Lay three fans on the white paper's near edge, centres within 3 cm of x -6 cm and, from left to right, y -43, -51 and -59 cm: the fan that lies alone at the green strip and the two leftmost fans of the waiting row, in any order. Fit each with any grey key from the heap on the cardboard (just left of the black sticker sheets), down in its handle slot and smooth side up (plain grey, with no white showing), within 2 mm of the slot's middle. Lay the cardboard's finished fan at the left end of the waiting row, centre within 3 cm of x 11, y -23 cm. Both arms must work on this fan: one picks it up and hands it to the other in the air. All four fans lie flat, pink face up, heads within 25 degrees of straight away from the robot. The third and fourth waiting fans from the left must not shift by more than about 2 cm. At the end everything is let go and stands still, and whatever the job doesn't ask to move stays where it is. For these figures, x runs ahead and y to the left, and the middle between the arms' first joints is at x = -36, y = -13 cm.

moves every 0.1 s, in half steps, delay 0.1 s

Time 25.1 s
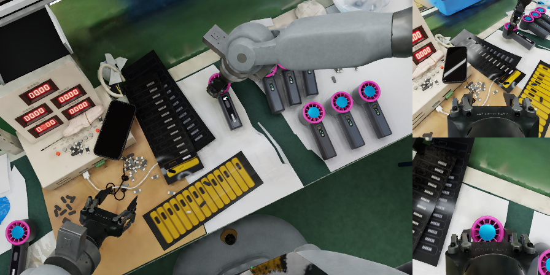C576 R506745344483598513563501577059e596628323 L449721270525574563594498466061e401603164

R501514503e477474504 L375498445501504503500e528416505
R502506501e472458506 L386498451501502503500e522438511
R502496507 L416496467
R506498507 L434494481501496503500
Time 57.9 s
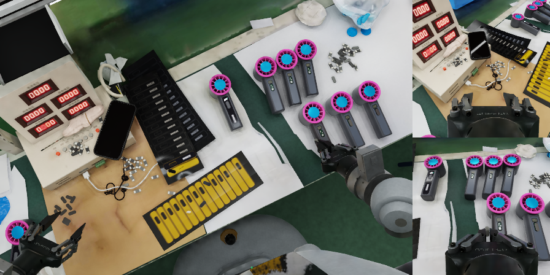C576 R568739306475577558592501538007e662633269 L423721257528574562592499460061e407586164

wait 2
R505502508
R511508517
R523516530
R529520537
R526518532
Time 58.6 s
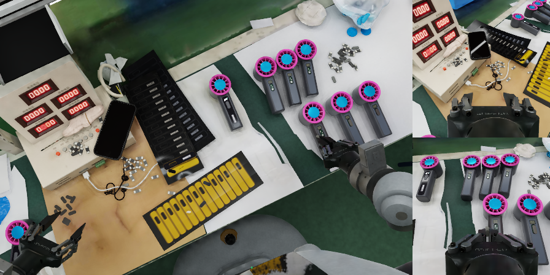C576 R570741309475577558592501538007e663631269 L423721257528574562592499460061e407586164

R517514522
R507508509
R505502504
hold
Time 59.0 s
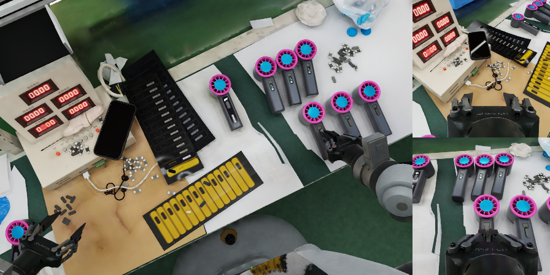C576 R573743313475577559592501538007e663630269 L423721257528574562592499460061e407586164

hold
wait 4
R500500500500500500509
R500500500500500500509
R500500500500500500507
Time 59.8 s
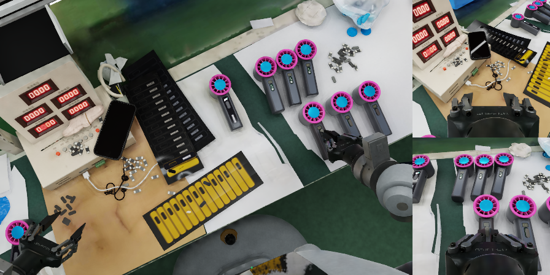C576 R573743313475577559592501538011e663630269 L423721257528574562592499460061e407586164

hold
hold
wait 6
R501486496
R503470493
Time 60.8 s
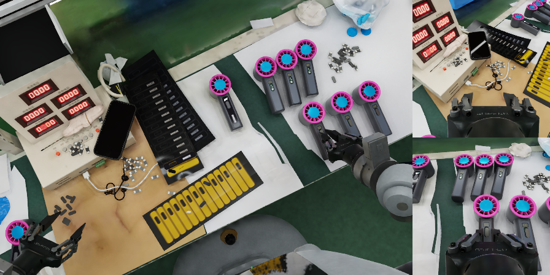C576 R573743313476577559592500538016e663627268 L423721257528574562592499460061e407586164

R511454468494500498500
R520446443491500496500
R517460445491498496500
R513482451491500496500
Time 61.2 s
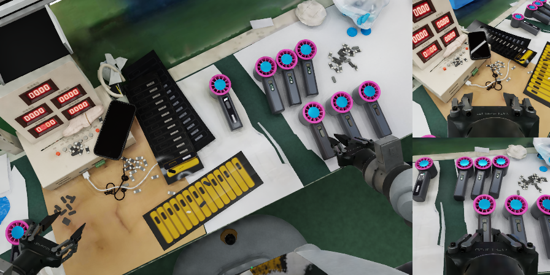C576 R576734307477580556592500538016e664619266 L423721257528574562592499460061e407586164

R505494472494500498500
R501498486
R502502494
R500502496
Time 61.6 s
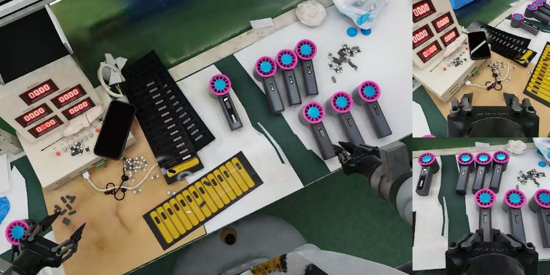C576 R577733302478581554593500538016e665615265 L423721257528574562592499460061e407586164

hold
hold
hold
hold
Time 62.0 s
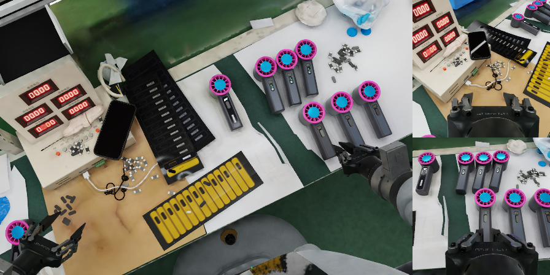C576 R578733302478582553592500538016e665615265 L423721257528574562592499460061e407586164

hold
hold
hold
hold
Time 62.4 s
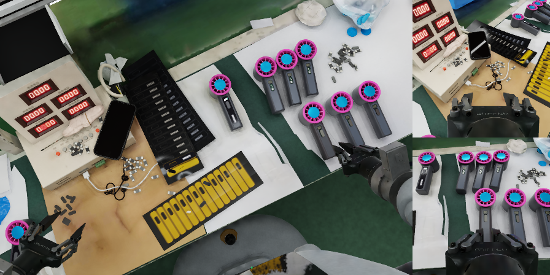C576 R577733302478582553592500538016e665615265 L423721257528574562592499460061e407586164

hold
hold
hold
hold
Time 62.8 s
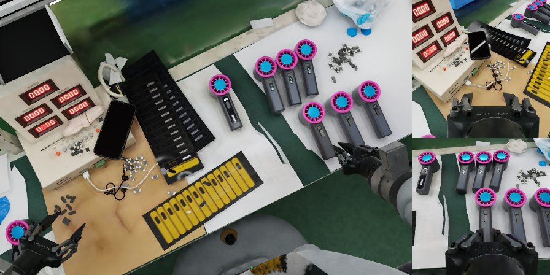C576 R577733302478582553592500538016e665615265 L423721257528574562592499460061e407586164

done
